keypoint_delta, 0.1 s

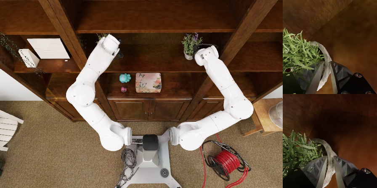R 377 801 761, 15 70 70, 47 57 -68, 14. L -203 797 805, -7 77 64, 79 43 -44, 12. Camera 1264, -1 87 49, 100 1 0

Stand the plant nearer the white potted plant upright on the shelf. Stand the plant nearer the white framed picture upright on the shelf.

R504499500507510490493494509 L495499499492497504512507494
